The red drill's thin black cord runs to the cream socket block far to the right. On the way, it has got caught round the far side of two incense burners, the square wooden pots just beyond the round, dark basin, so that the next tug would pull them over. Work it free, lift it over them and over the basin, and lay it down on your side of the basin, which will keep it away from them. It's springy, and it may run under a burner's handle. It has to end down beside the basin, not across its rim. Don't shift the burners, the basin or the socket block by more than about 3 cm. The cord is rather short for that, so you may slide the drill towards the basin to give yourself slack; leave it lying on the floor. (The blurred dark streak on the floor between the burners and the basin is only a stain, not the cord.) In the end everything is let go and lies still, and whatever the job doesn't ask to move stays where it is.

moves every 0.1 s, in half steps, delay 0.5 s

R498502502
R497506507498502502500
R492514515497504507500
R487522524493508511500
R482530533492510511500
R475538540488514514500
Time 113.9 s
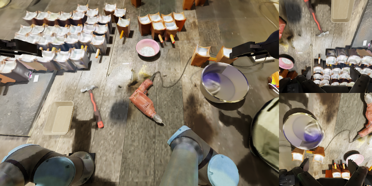C565 R588589328499589545400500498087 L404584325501587549400502497088

R468546547488514514500
R459554552484516516500
R449560556484518514500
R439570557480522515500
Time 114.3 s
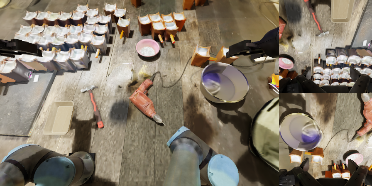C565 R585593332495591542400493503087 L404584325501587549400502497088

R427576557482522513500
R417584556479522511500
R408588551479522509500
R400596547477524507500
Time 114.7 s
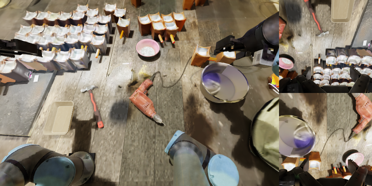C565 R579602340491593535402486513087 L404584325501587549400502497088

R392598540479526505500
R387602532480526501500
R384604523482524499500
R383604513481522497500
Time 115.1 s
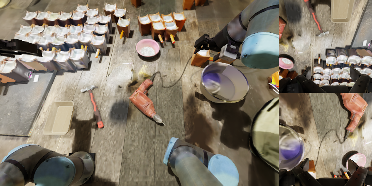C565 R565616350488596524406481529087 L404584325501587549400502497088

R385602502483522494500
R390596495485522494500
R397592488489520492500
R405584483491518493500
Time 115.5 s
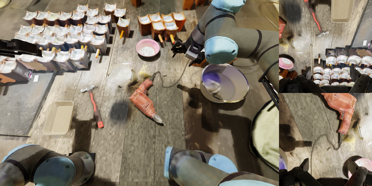C565 R545634356489599513412484546087 L404584325501587549400502497088

R416576480493516493500
R428566480493514493500
R443556480495510493500
R458540486497506494500
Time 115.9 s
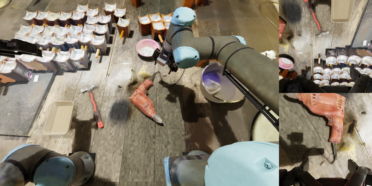C565 R525652356494600504419492558087 L404584325501587549400502497088

R475524491
R489512495
R498504498
hold
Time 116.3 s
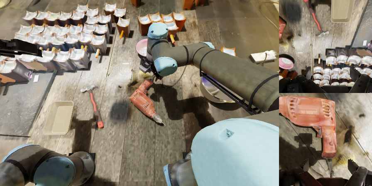C565 R511665352499600500425499566087 L404584325501587549400502497088

hold
hold
R500512498500500500482
R497524496500500500482
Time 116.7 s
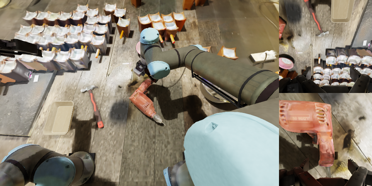C565 R508668351500600500425500566087 L404584325501587549400502497088

R495534495500500500484
R495534495
R495532495
R497532494
R495532495
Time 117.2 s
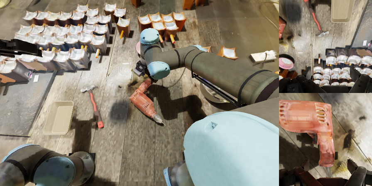C565 R508669351500600500425500566070 L404584325501587549400502497088

R497534496
R495532497
R497532494500498500500
R495532495
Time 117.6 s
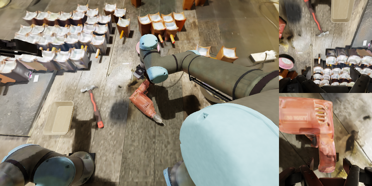C565 R507675350500600500425500566070 L404584325501587549400502497088

R497534494
R498526498
R500516498
R500506500500500500460
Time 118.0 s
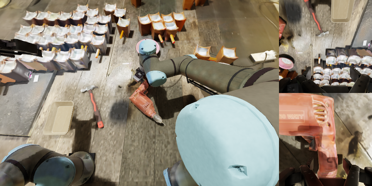C565 R506681349500600500425500566070 L404584325501587549400502497088

R500502500500500500460
R500500500500500500460
R498500500500500500460
R498500500500500500460
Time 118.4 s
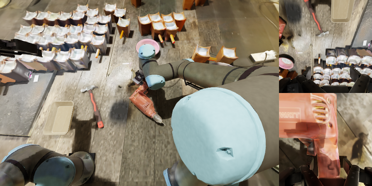C565 R506686349500600500425500566070 L404584325501587549400502497088

R498500500500500500460
hold
hold
hold
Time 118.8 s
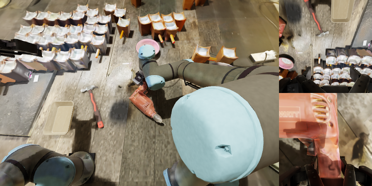C565 R506686349500600500425500566055 L404584325501587549400502497088

hold
R512500496
R523500495
R535500491
R537500491
R500500500
R500500500
R473498508
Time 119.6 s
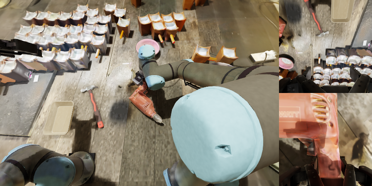C565 R507686348500600500425500566054 L404584325501587549400502497088

hold
hold
hold
hold
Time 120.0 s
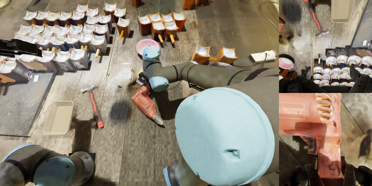C565 R508686348500600500425500566054 L404584325501587549400502497088

R502494500
R502490500
R512488498
R520490497
R531494494
R533498491
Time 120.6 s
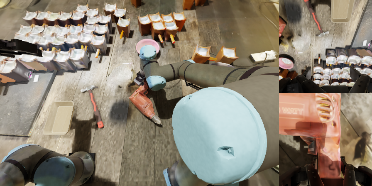C565 R507686348500600500425500566054 L404584325501587549400502497088

R535500493
R527498494
R527498494
R529498494
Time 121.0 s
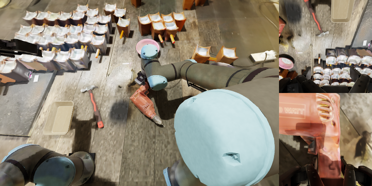C565 R510685347500600500425500566054 L404584325501587549400502497088

R535500493
R531498494
R531500492
R533500493
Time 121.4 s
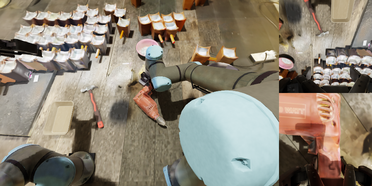C565 R515685346500600500425500566054 L404584325501587549400502497088

R529502494
R518502497
R506504499
R504502499500500500520
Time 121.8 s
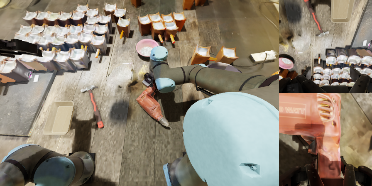C565 R520685345500600500425500566054 L404584325501587549400502497088

R504502499500500500520
R504500497500500502520
R502500498500500500513
hold
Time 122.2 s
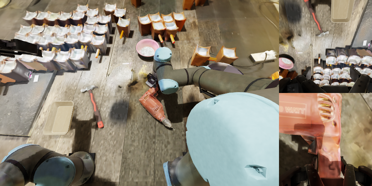C565 R523685344500600500425500566054 L404584325501587549400502497088

hold
hold
hold
hold
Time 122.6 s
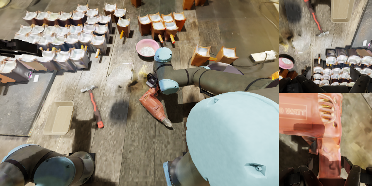C565 R524686344499600500425499566074 L404584325501587549400502497088

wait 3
R500490500
R500478502
R500466502
R501462504
R501462504
R501464504
R503466508
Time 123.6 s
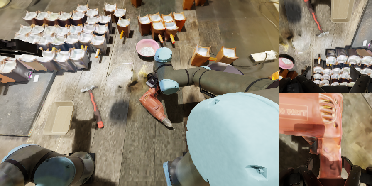C565 R524684344500600500425500566074 L404584325501587549400502497088

R506466511
R508466515
R508466515
R508468515
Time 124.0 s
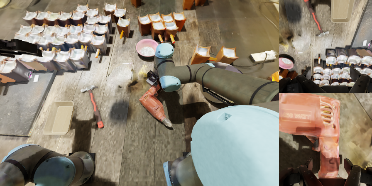C565 R524678344500600500425500566074 L404584325501587549400502497088

R508468515
R505478509
R503488506
R500496502
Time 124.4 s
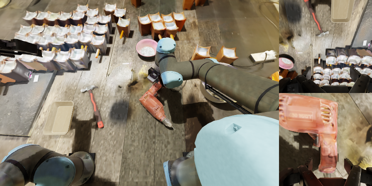C565 R525673346500600500425500566074 L404584325501587549400502497088

hold
hold
hold
hold
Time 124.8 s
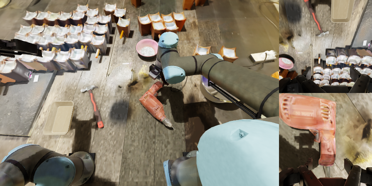C565 R526669348500600500425500566074 L404584325501587549400502497088

hold
R501498508
R508490531500496502500
R521480566502492502500
R537470602502488502500
R553460628504486499500
R568452650504482499500
R586448664504480501500
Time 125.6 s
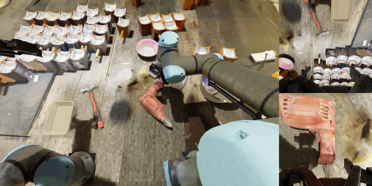C565 R526668349500600501424499565074 L404584325501587549400502497088

R605448673504478501500
R621446673504478499500
R637446666506476497500
R648448657506476497500
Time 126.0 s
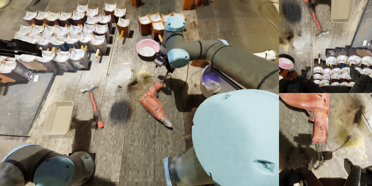C565 R535661371499600503419497559074 L404584325501587549400502497088

R657454641506476497500
R657458623506478497500
R654464603506478497500
R643468585504480497500
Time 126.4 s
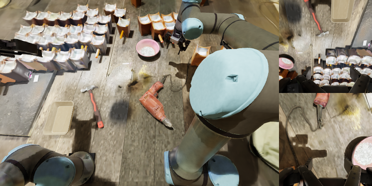C565 R556650402498600506412496546074 L404584325501587549400502497088

R629476567504482497500
R608482549502486498500
R581490533502490498500
R551496519500494498500
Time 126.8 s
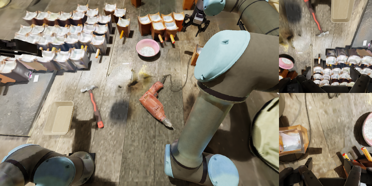C565 R584641426499599510406496533074 L404584325501587549400502497088

R523502507
R506504501
R502506500
R500506500
